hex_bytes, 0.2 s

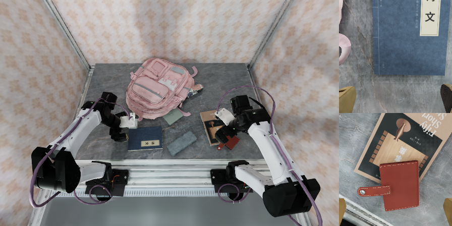R 279 722 310, -3 97 23, 76 -13 64, 97. L -218 755 326, 31 95 6, 9 3 -100, 84. Camera 849, 0 87 49, 100 0 0

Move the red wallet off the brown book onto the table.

80080080080080080000D7FE7FE7FB7FC7F77FD239
